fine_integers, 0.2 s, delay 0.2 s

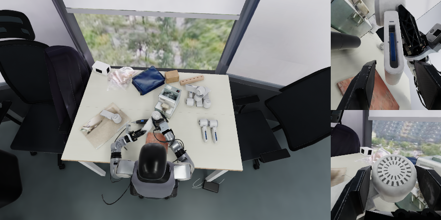R 355 18 155, 82 54 18, 53 -84 11, 55. L 273 92 97, 50 -86 11, -57 -22 79, 45. Camera -177 -44 1176, 49 1 -87, 6 -100 2
35537,1834,15453,-17082,-6195,-21113,5495,27301,9163,9652,15285,-950,9437,4531

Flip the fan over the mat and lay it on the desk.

35010,1484,14978,-17483,-6235,-20772,1446,26453,13951,9226,17360,-4340,9440,4580
